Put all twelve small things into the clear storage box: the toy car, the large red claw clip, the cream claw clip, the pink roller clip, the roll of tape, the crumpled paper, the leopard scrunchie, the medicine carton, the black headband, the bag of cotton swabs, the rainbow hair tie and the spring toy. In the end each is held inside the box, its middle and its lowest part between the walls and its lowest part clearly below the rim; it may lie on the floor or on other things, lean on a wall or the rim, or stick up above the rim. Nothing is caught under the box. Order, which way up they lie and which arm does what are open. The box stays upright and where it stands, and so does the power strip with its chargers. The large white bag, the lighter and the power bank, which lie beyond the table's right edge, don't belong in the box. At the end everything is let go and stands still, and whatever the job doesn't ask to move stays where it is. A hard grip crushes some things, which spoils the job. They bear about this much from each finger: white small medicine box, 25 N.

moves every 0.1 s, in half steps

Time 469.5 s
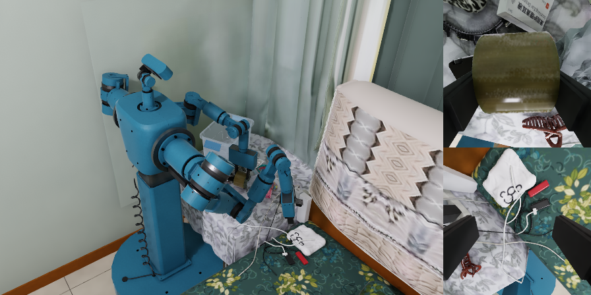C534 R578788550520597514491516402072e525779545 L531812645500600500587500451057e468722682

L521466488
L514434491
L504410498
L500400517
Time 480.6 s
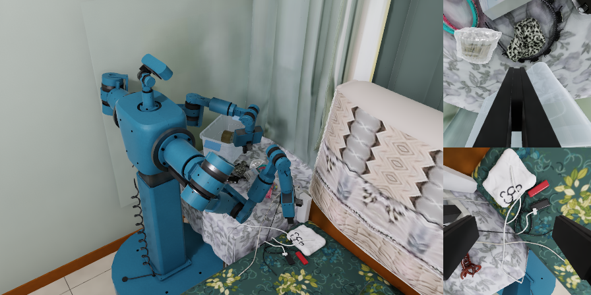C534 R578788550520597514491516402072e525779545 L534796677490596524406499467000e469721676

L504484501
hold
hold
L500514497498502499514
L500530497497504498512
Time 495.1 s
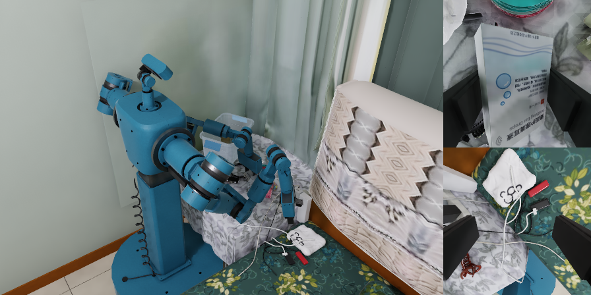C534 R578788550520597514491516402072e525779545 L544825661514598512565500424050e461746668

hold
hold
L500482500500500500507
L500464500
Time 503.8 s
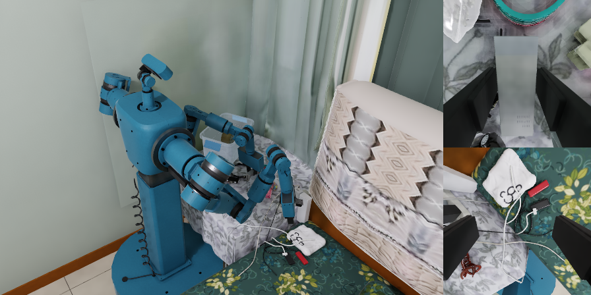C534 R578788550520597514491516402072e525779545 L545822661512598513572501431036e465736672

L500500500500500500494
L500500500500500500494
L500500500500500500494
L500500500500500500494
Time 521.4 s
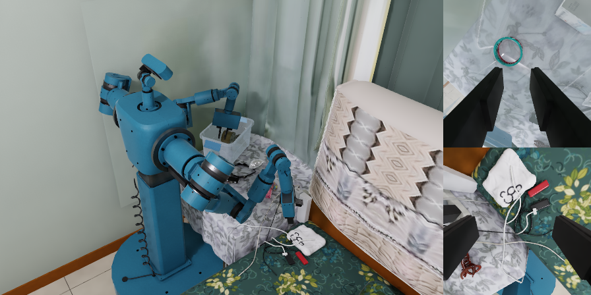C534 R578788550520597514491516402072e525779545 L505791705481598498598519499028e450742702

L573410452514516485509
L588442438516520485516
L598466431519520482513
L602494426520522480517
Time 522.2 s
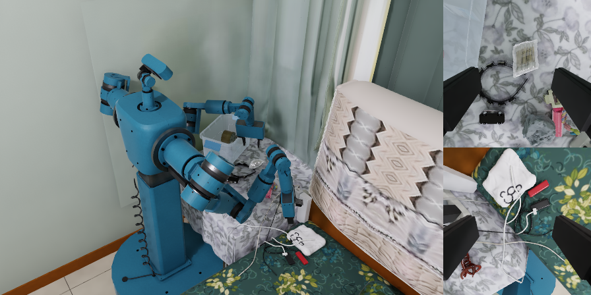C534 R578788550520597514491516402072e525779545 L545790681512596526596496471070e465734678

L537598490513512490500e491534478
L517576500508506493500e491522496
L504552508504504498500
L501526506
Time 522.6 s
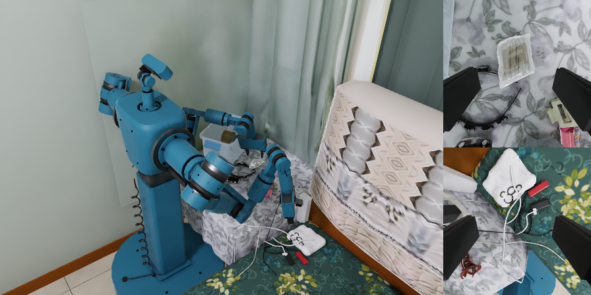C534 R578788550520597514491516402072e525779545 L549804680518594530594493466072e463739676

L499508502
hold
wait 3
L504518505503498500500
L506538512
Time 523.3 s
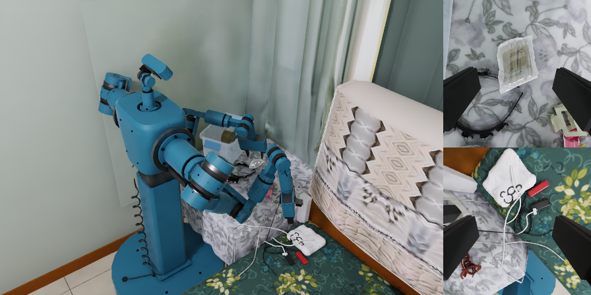C534 R578788550520597514491516402072e525779545 L550808682518593531594493467072e463740674

L508554516502498501500
L510564520502496501500
L508556516
L506544515
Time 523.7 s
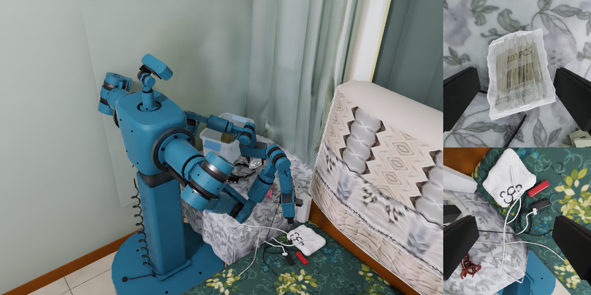C534 R578788550520597514491516402072e525779545 L551820685517593531595494468072e464740668

L504532515
L504520515
L502512507503500500460
L501500506503500500460
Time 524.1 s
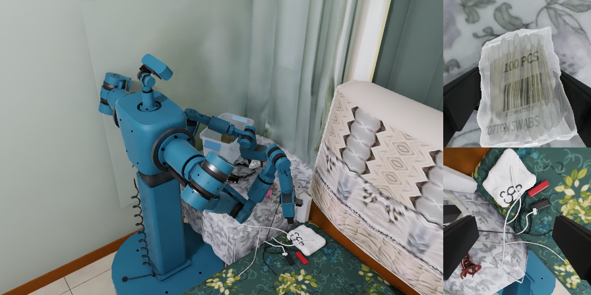C534 R578788550520597514491516402072e525779545 L552824687517593532594494467053e466737666

L500498503502500501460
L500500500500500500460
L502498501500500500460
L502500501500500500460
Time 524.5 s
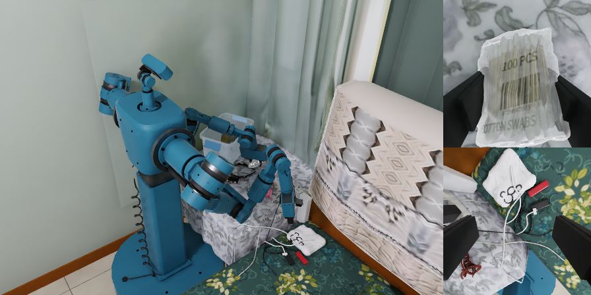C534 R578788550520597514491516402072e525779545 L552824687517593533594494468046e466736667

L500478500
L500456497
L501426506500502500490
L503406502
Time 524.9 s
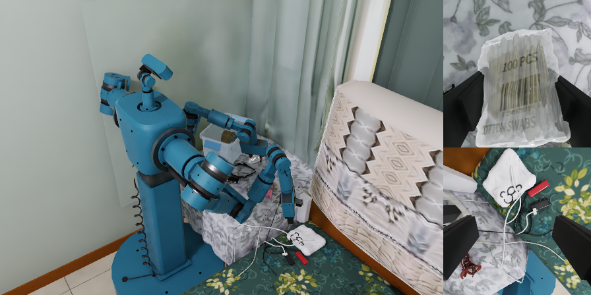C534 R578788550520597514491516402072e525779545 L552815686517593533594495467046e466733674

L510404500500526500490
L516412492500550500490
L515434494500558500490
L513454492500562500490
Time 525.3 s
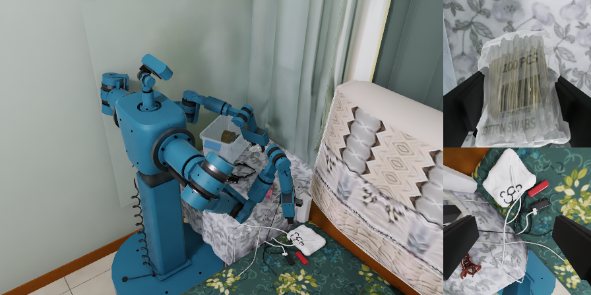C534 R578788550520597514491516402072e525779545 L555796684528593525576495435045e464724690

L512468491500558500490
L513474492497554500490
L509484494499540502490
L505492496500526500490
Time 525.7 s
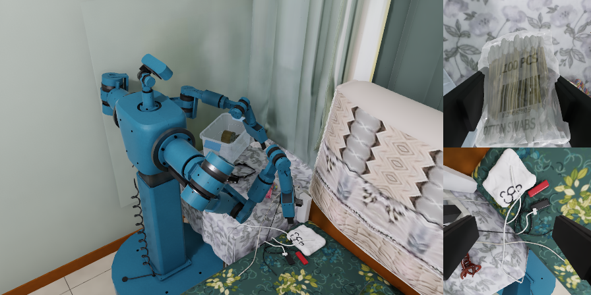C534 R578788550520597514491516402072e525779545 L557792684534593514550495414045e461722698

L501498496500512500490
hold
hold
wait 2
L500498503e501500498
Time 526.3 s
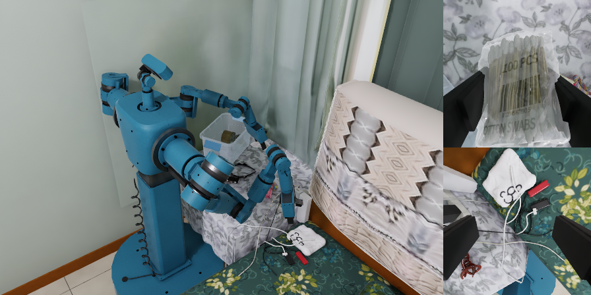C534 R578788550520597514491516402072e525779545 L557791683535593512545494411045e460722699

L499486512503504502490e500502500
L495472524508508503490e498506499
L491460533510508503490e497510500
L484454545512506507490e497514498
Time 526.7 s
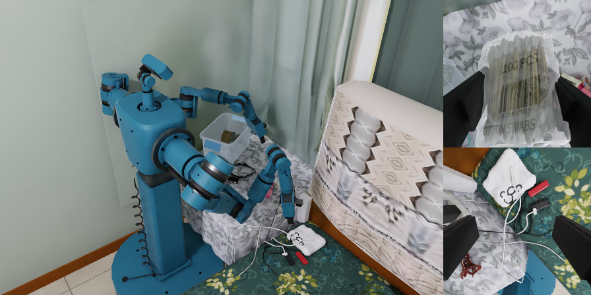C534 R578788550520597514491516402072e525779545 L556785689534593516542501409045e460722699

L473450557513506510490e498516496
L460452565510506513490e496520499
L446458572510504517490e495522496
L431466573506502522490e496524495
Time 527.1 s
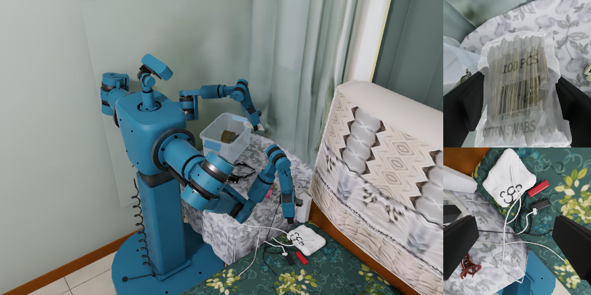C534 R578788550520597514491516402072e525779545 L545773706522594525536516408045e459727698

L418478571502502524490e495528494
L408490564497500528490e495530494
L399500552493500530490e496528492
L396506540490500530490e496528492
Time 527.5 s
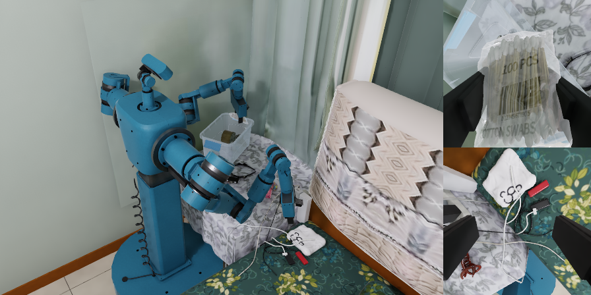C534 R578788550520597514491516402072e525779545 L524771719502597523531521407045e458733697

L398512527487500530490e496526492
L410514513485500526490e496522492
L426512505486500522490e498518493
L444510501488500516490e498514493
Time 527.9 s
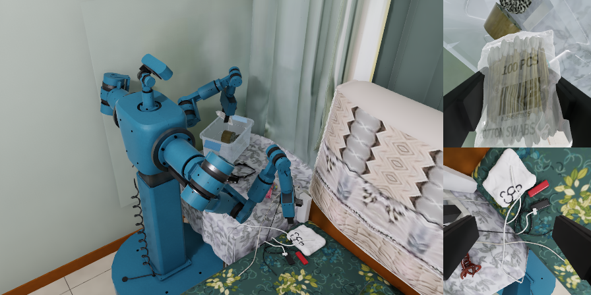C534 R578788550520597514491516402072e525779545 L506773723483598514527518406045e457737696

L468506499493500510490e499508494
L490502497e501502498
hold
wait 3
L500524500
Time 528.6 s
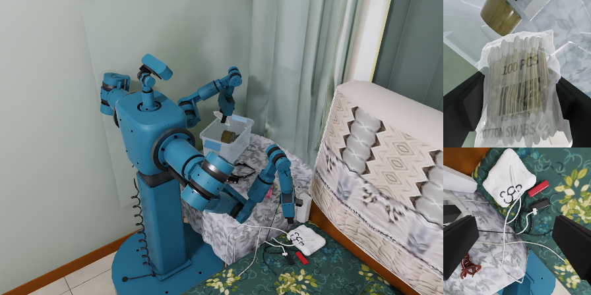C534 R578788550520597514491516402072e525779545 L503774722480597511527517405045e457739695

L500546500
L497574500
L498592499
L497600498
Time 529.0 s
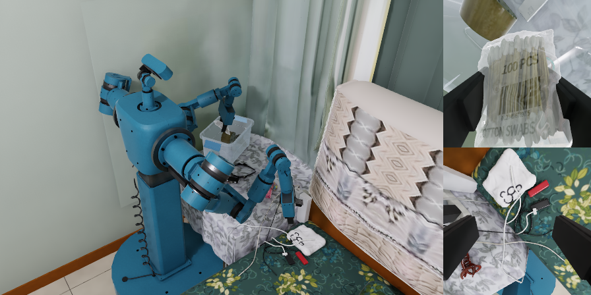C534 R578788550520597514491516402072e525779545 L504790722481597511527516405045e454746693

L497602498e472540501
L496600499497498500490e472534504
L493598502
L496578499
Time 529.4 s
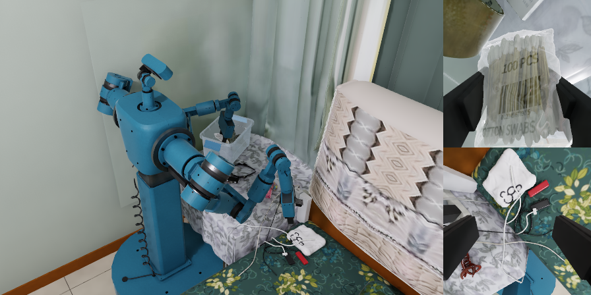C534 R578788550520597514491516402072e525779545 L504811722481598510528515405045e449753692

L497558498
L498542499
L497532500
L499516502500500500517
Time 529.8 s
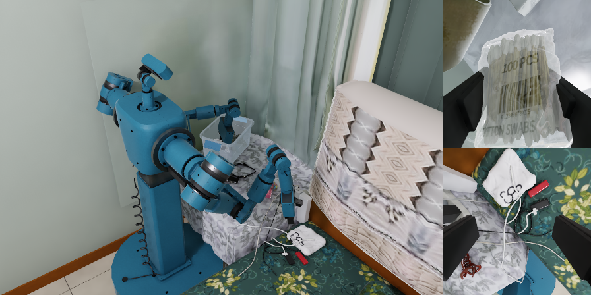C534 R578788550520597514491516402072e525779545 L503819722480598510528515405047e448755691

L500504500500500500517e496498509
L500500500502500501513
hold
hold
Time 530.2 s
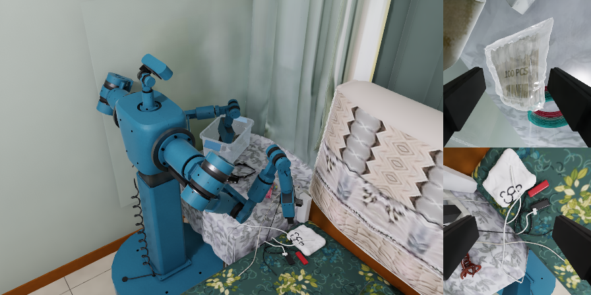C534 R578788550520597514491516402072e525779545 L503819722480597511527516405061e448755692

hold
hold
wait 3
L505476496
L509452494
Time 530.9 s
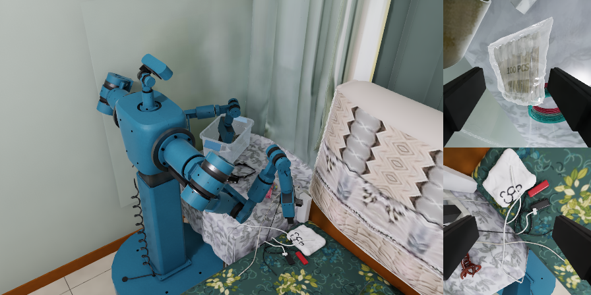C534 R578788550520597514491516402072e525779545 L503818722479597511527516405061e448755692

L512420494
L510396493498502499500
L512386477498506496500
L511384461498510496500
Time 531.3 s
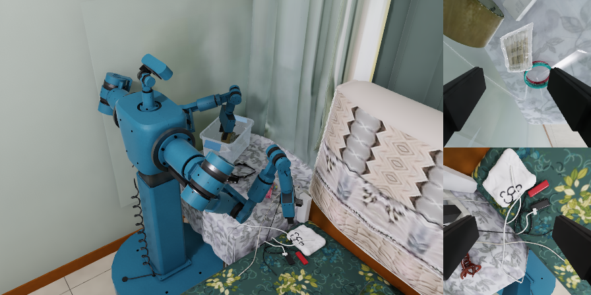C534 R578788550520597514491516402072e525779545 L505795718480598510525515404061e452748693

L517406430496516495500e519474494
L522424407495522494500e519482484
L520450393495526494493
L523470382493526492494
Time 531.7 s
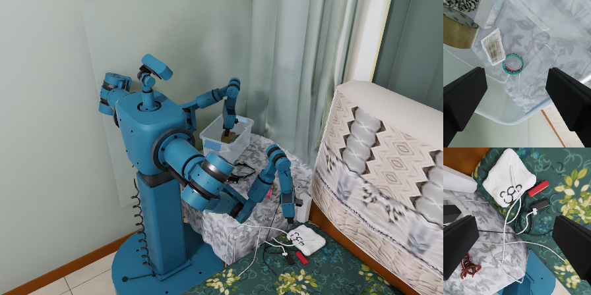C534 R578788550520597514491516402072e525779545 L509780697487599509510510401057e456745688

L522490377493528492494
L521498374493528492495e511508458
L521514374492530494494e505508466
L521524381493530492500
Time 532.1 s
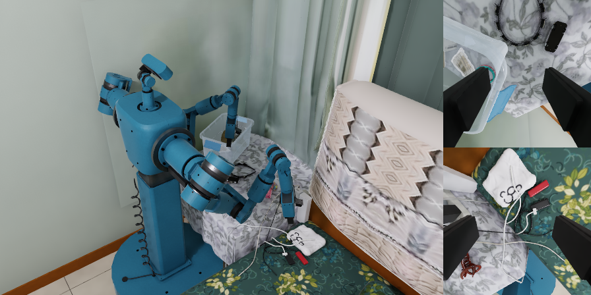C534 R578788550520597514491516402072e525779545 L514781671494600505489505401051e458747679

L518548389493530492495
L515570399492530494500
L508586429494524495500e478530499
L505594456495520496500e473528520
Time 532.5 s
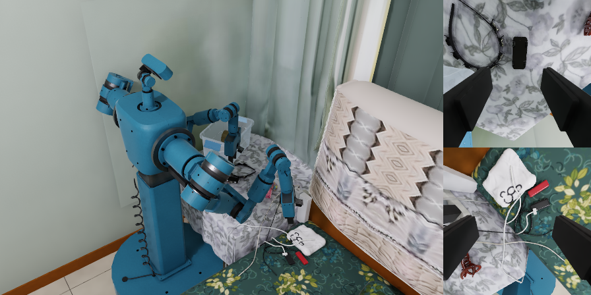C534 R578788550520597514491516402072e525779545 L518796652500600500469500405048e456754673

L500576487498512499500
L496554495
L498526499
L498508499e499494514
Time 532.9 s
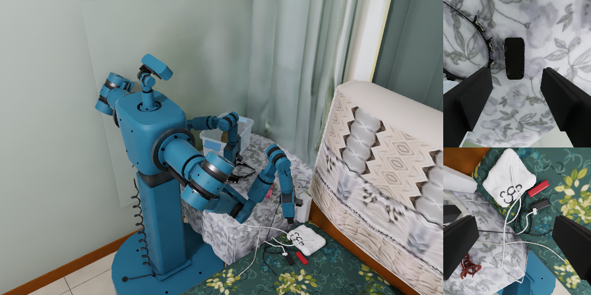C534 R578788550520597514491516402072e525779545 L517806650500600499465499406047e452757674

Le501492516
L499500504
hold
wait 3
L502518501500502500500
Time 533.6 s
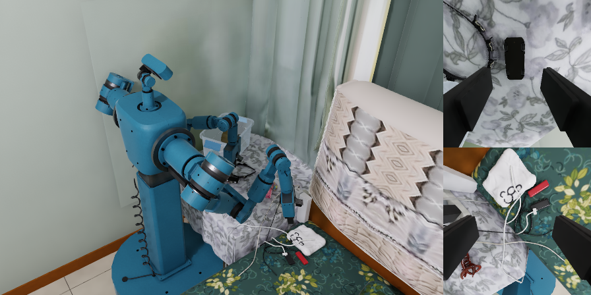C534 R578788550520597514491516402072e525779545 L517806650500600500465500406047e453757675

L503538502
L502558501
L500570500e489508512
L497562500e492502517
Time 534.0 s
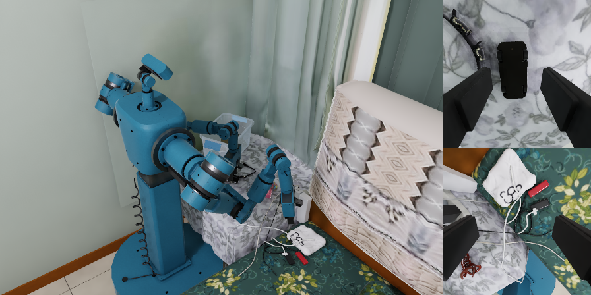C534 R578788550520597514491516402072e525779545 L519817650501600499464499407047e450759676

L497550508
L499536502
L498528499
L500514500502502501460
